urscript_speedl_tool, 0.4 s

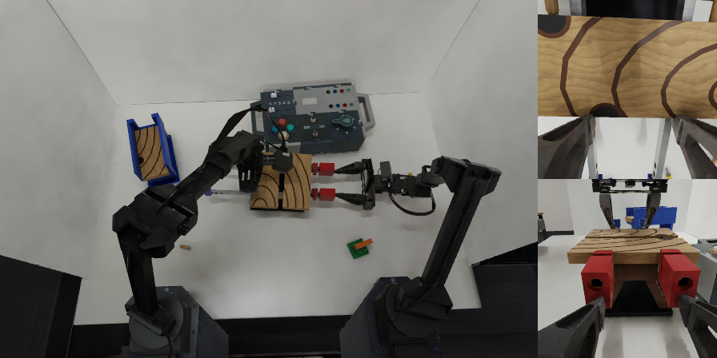R 198 925 380, -100 1 4, 4 -1 100, 66. L -58 898 385, -1 100 -1, -6 -1 -100, 67. Camera 1017, -1 92 39, 100 1 0

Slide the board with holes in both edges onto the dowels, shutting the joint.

speedl(in_tool([0.000, 0.000, 0.000, 0.00, 0.00, 0.00]), a=5) # right
rq_move(1) # right
speedl(in_tool([0.023, 0.002, 0.001, 0.00, 0.00, 0.00]), a=5) # left
rq_move(0) # left
